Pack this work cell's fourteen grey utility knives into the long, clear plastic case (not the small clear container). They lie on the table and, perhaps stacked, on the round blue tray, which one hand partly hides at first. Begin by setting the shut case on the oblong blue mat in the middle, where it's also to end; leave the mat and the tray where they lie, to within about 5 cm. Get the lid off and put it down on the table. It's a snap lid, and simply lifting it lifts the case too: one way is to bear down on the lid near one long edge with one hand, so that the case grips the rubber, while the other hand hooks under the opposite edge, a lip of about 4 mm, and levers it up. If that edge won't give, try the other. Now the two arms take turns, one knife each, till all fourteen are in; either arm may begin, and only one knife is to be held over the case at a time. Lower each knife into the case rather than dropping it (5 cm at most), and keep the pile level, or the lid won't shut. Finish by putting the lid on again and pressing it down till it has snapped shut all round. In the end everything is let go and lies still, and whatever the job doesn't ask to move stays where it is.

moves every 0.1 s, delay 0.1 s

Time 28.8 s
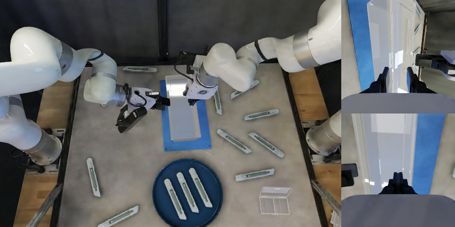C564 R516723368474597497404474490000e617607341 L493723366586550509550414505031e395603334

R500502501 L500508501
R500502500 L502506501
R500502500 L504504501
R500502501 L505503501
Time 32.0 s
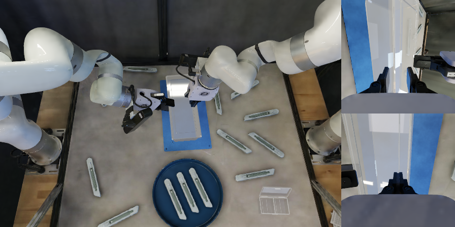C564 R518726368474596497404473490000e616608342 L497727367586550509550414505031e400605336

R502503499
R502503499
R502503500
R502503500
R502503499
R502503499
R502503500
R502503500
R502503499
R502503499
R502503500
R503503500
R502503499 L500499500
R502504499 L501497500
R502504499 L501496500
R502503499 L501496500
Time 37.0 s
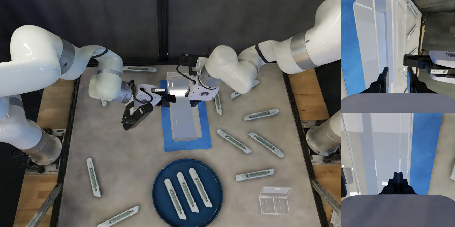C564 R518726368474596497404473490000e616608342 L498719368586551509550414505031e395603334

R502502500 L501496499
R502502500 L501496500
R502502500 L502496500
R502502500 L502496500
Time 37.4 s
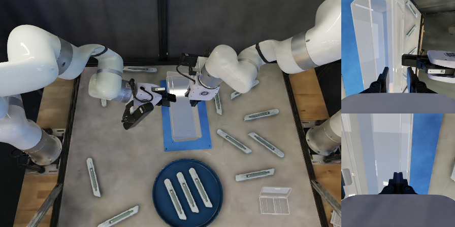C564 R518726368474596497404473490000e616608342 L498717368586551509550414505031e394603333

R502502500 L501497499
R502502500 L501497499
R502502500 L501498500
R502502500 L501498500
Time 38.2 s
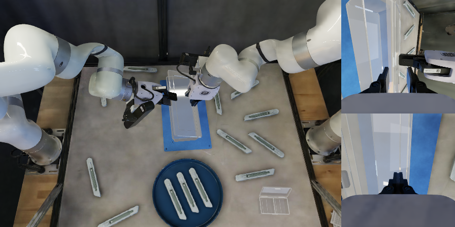C564 R518725368474596497404473490000e617607342 L499715368586550509550414505031e393603332

R501502499 L501499500
R502502499 L501499500
R502502500 L501498500
R501502499 L501498499
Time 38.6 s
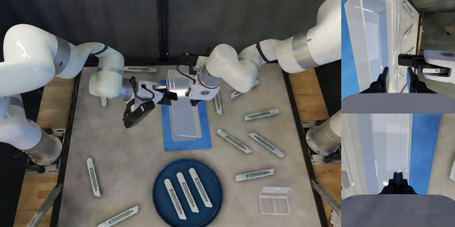C564 R518725368474596497404474490000e617607342 L500715368586550509550414505031e393603332

R501502499 L501498499
R501502499
R501502499
R501502499
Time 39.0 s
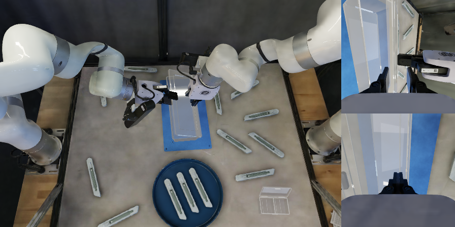C564 R518725368474596497404474490000e617607342 L500714368586551509550414505031e393603332

R501502499
R501502499
R501502499
R501502499
R501502499
R501502499
R501502499
R501502499
R501502499
R501503499
R501502499
R500501500 L498504500
R499500500 L496509500
R499500500500500498500 L494513500
R499501500501500496500 L493515501
R498501500501500493500 L494514502
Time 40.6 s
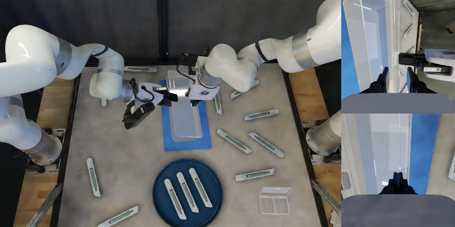C564 R519725368477597497403477490000e616608342 L500717367587549508549413504031e394603333

R497500500501500490500 L494513502
R496499501502500490500 L495512502
R496499502502500491500 L495512502
R497499502501500493500 L492508501
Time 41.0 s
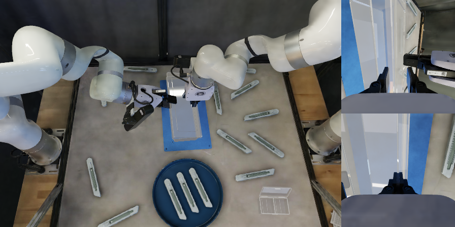C564 R519726368491600499401491490000e612610341 L499720367586550508549413504031e396604334

R497499501501500494500 L489505501
R497499501500500496500 L489503501
R496499501500500498500 L490503502
R498499501 L492503502
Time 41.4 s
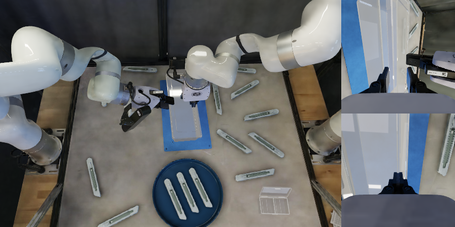C564 R519726368499600499401499490000e608612341 L496721366586550508550413505031e395603334

R498493501 L494499505
R499487501 L495494508
R498483501 L497491511
R498484501 L497490511
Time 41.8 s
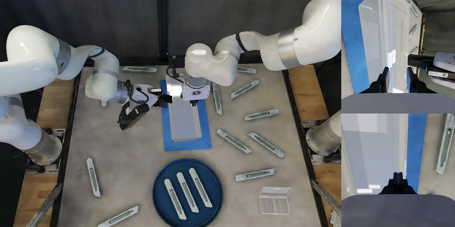C564 R519723368500600499400500490000e609611341 L495719368586550508550413505031e393603333

R497490501 L497495508
R498496501 L497500504
R499499501 L497503502
L497503502
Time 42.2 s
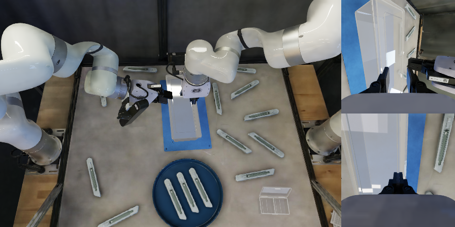C564 R518720368500600499400500490000e610610341 L495717370586550509550413505031e392602333

R499499501 L497503502
R499498501 L497503501
L498502501
L499501501
L499501500
hold
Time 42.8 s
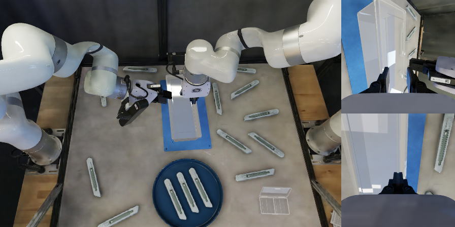C564 R518720368500600499400500490000e611610340 L494717370586550509550414505031e392603333

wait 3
R500500494501500502540 L500500506499500502500
R500501488501500503540 L500500512497500504500
R502502484501500503540 L502499515496500504500
R502502485501500504523 L502499515496501504500
R502501484501499504510 L501500515497501505500
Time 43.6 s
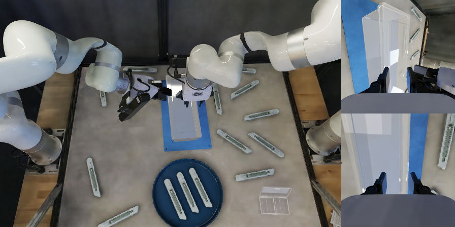C564 R518720363493600501401494491047e613609339 L494718375583556504556418509031e393603334

R503502485501500504500 L501499515497500505500
R502502484501500504500 L502499514496500504500
R503502484502500503500 L502499515496501504500
R503502484502499503500 L501500515497501505500
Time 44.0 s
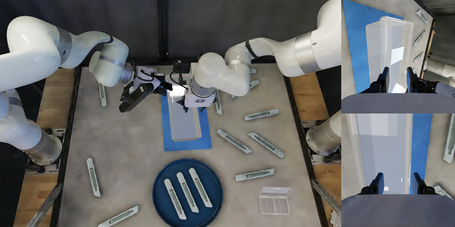C564 R518720358488599504401488491049e617607338 L494718380579562501561422513031e394603335

R502502484501499504500 L501500515497500505500
R502502485501500504500 L502500514498501506500
R503502485501500504500 L503501515499501508500
R502502485501500504500 L504500515499501508500
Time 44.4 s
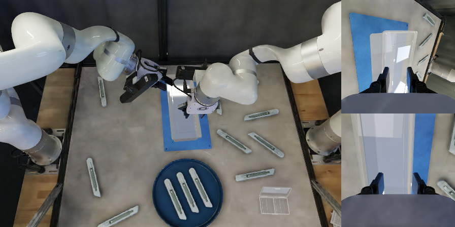C564 R518720351481598506402481491049e620606337 L495718387571570497570430516031e397604337

R503502485501500503500 L504500514498502507500
R502502485501499503500 L503500515498501507500
R501502485501499504500 L503501515499501508500
R500503485502500500500 L503500514499502508500
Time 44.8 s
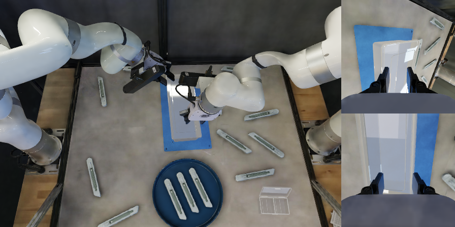C564 R518720346476597507403476490049e622605336 L495719391563577494577438516031e399606339

R500503486502500496500 L503500514499502508500
R495501486502500496500 L504501515499501508519
R494501486502500496500 L505501514499501509519
R494501485501499496500 L506502514499501511514
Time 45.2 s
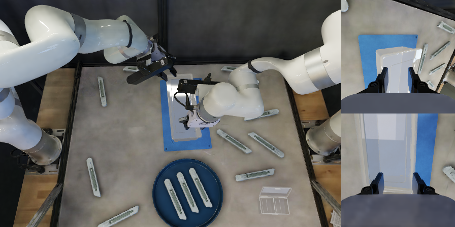C564 R518721341480597510402481490049e620606335 L496719397553585490585449516041e403607342

R494501486501499496500 L507502514500502512500
R496501491 L505501509500501507500
R497501491501500498500 L505501509500501506500
R498501491501500497500 L504503508500501509500
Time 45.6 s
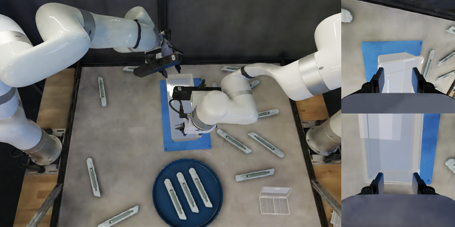C564 R516721336485598512401486490049e617607333 L498720401540591488591462515049e408610344

R496501490501500497500 L506502509501501508500
R496501491501500497500 L506501508501501507500
R496501491 L505501508500501507500
R497501492501500498500 L505501507500501506500
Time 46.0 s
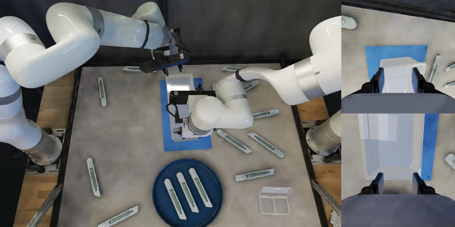C564 R515722333489599513401491490049e614609331 L500721403528595488596474513049e413613346

R498501493 L505501507500501505500
R497501493501499498500 L504501505500501505500
R498501494 L504501506500501505500
R498501494500500499500 L504500505500501505500
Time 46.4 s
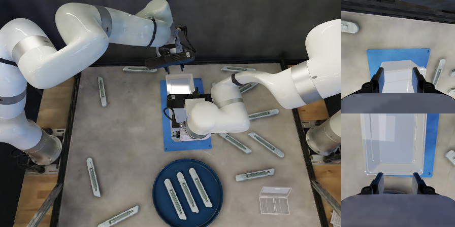C564 R514722331492599515401494490049e612610330 L501722406520597487598482512049e417616347

R499501495 L504500505501500504500
R499501495500500498500 L504500504501501503500
R499501495 L502501503500501503500
R498500496 L502501503500500503500
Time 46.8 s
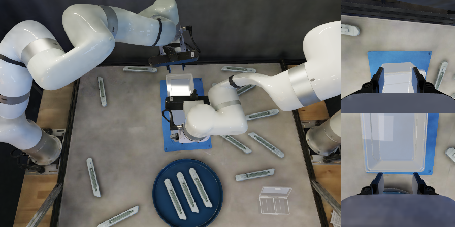C564 R514722329494599515401496490049e611610329 L502722407514598487599488511049e420619348

R499501497501500499500 L502501503
R500501497 L502500503500501502500
R499501496 L501500502500501503500
R499501497 L502500503500500503500
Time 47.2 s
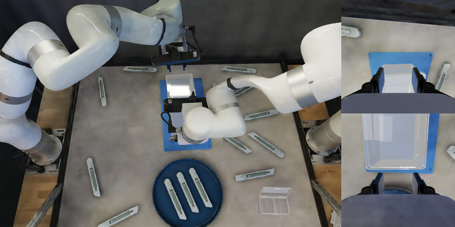C564 R513722328495599516401497490049e610611329 L502723408510599486599492511049e422621349

R499501497500500499500 L502501503
R500501497 L502501503500500502500
R499501496500500499500 L501500502500500503500
R499501496 L502500503
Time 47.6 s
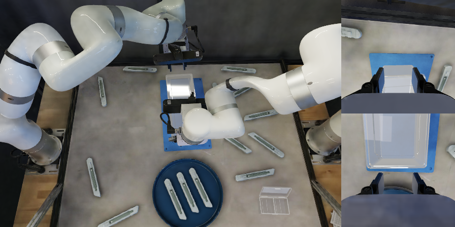C564 R513722327496599516401498490049e609611328 L503723409506599486599496511049e423623350

R499501496501499499500 L502500503501501502500
R500501497 L501501502
R499501496 L503500502500501502500
R499501497 L502500501
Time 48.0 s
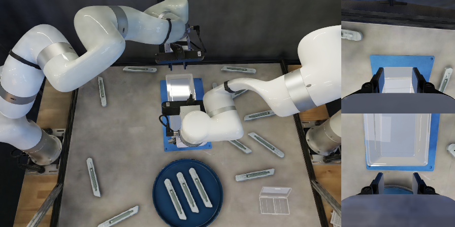C564 R513723326497599517401499490049e608612328 L503723409502599486600499510049e425625351

R500500498 L502500502
hold
hold
hold
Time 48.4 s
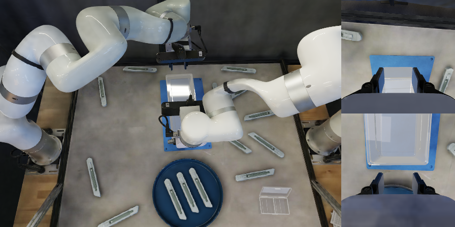C564 R513723325497599517401499489049e608612328 L504723410502599486600499510049e426626351

hold
R500505500496500499500 L500504499503500501500
R500509501493500498500 L500508498505500501500
R500508504495501499500 L500508496503500501500
R500507502495501500500 L499507497503500501500
R501507500494500499500 L499507499505500500500
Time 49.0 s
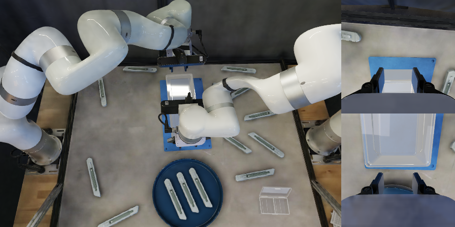C564 R512725325498600508401499489049e607613329 L504726410501600493599500510049e426625349

R501508503494500499500 L499508496504500501500
R500507502497500500500 L499507496
R501506503 L500505498
R501504502 L499504497
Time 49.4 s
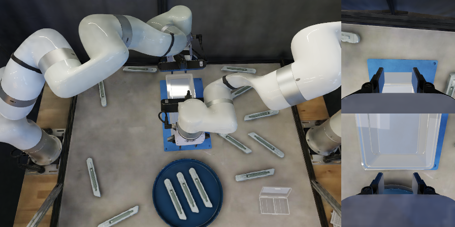C564 R512728327499600503401499490049e606613331 L504729409500600497599500510049e427625347

R500503503 L500502497
R500501504 L500501496
R500501505 L501500496
R499500504 L501500496
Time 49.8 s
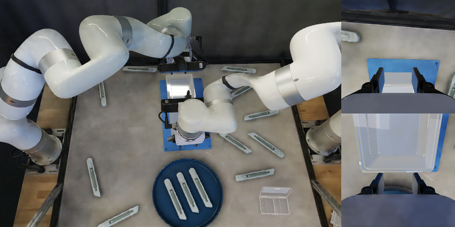C564 R513728327499600503401499489049e605613331 L504729408500600497599500510049e427625347

R499500503 L501500497
R500500502 L501500497
R500498502 L501498497
R500497502 L501496497
R499491502 L501491498
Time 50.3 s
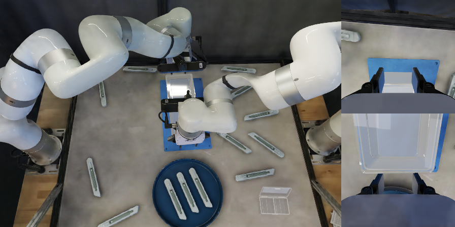C564 R513728327499600503401499489049e606613331 L503728408500600497599500511049e426624347

R499487503 L501487498
R499490503 L502491498
R499497503 L502497498
R500500503 L501500498
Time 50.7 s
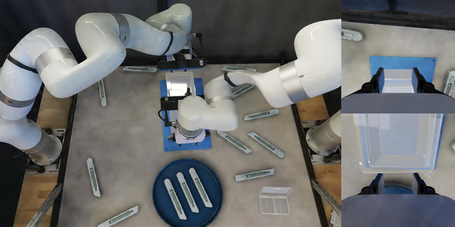C564 R512725327499600503401499489049e607612331 L504725408500600497599500510049e425623346

R500500503 L501501498
R500500503 L501501498
R500500503 L501500498
R500500502
R500500502
R500500502
R500500502
R500500502
R500500502
R500500502
R500500502
R494500501 L495500498
R488500501 L489500497
R485500500 L486501496
R485500500 L486501496
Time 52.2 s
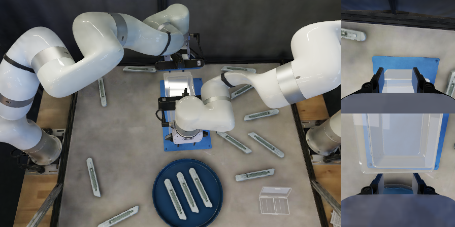C564 R510725327499600503401500489049e605614331 L501725408500600497599500511049e424622346

R485500500 L487501496
R484500500 L487501496
R484499500 L486501496
R484499500 L486501496
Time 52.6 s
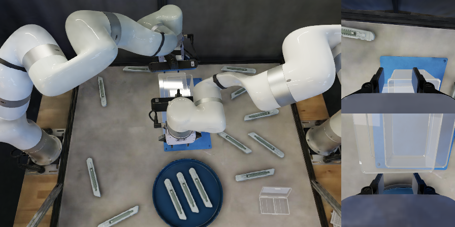C564 R504725326500600503401500489050e601617330 L495725407500600497599500511049e421619344

R484499500 L486500496
R485499500500501500500 L487500496500501500500
R485499500 L487501496
R484500500 L486501496
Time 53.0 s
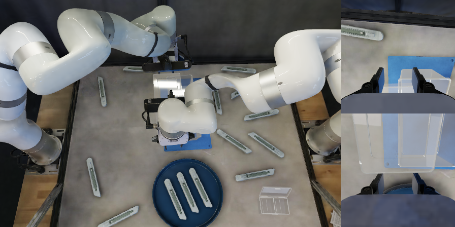C564 R499725325500600503401500490050e596620329 L490725406500600497600500510050e417616343

R484500500 L486501496
R484499500 L486501497
R484499500 L486501497
R485499500 L486501496
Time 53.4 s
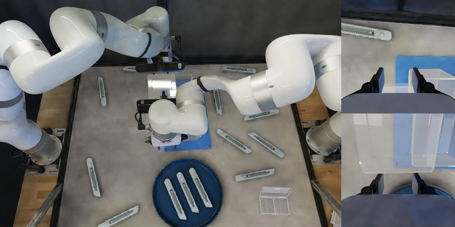C564 R493725325500600503401500490050e592624329 L484726405500600497600500510050e414613342

R485500500 L486501497
R484500500 L486501497
R484499501 L486501497
R484499501 L486501497
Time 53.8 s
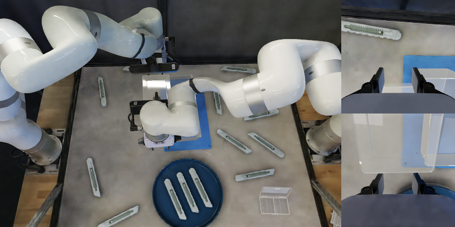C564 R486726324500600503401501490050e587630329 L478726404500600497600500509050e410611341

R484499501500501501500 L486501497
R484499500 L485501497
R486503501 L487505497500501500500
R488508501 L490510497
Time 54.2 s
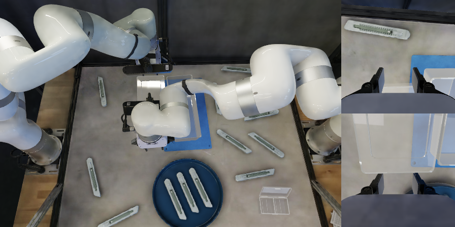C564 R481726323500600503400500490050e584635328 L473726404501600498600499509050e407609341

R494507502 L494508497
R494507502 L494509498
R492509502 L492511498
R495507501 L493509497
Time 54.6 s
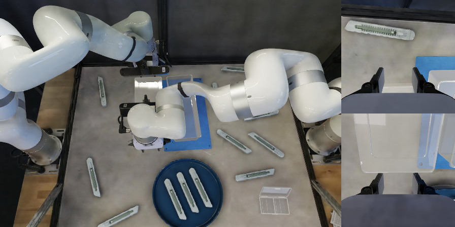C564 R478729323499600503400500490050e581638328 L471729404501600498600499509050e407609341

R495507501 L494509497
R493509501 L494512497
R493513501 L491514497
R493512501 L492514497
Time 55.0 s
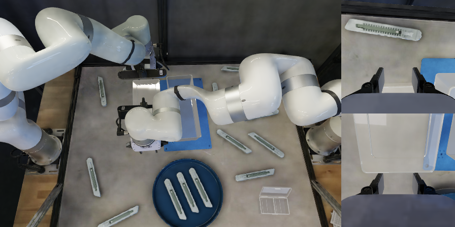C564 R476733322499600503400500490050e579643328 L469733403501600498600499509050e408609341

R493511502 L493514497
R494511502 L494514497
R495511502 L495513498
R496511502 L495514498
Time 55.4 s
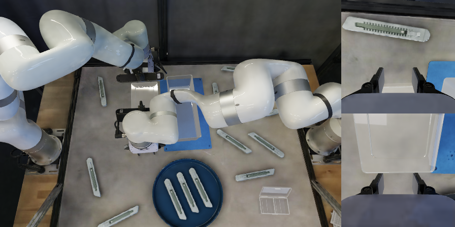C564 R474739322500600503400500490050e577648328 L467739403501600498600499509050e409611342

R497512502 L496514497
R498512502 L497514497
R499509502 L499511498
R499506502 L499509498
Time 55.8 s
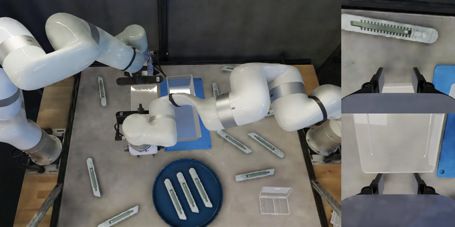C564 R473743322500600503400500490050e576651328 L466743403501600498600500509050e412612343

R500503498 L499505502
R500501494 L498502506
R500495494 L499496507
R500490494 L499490506
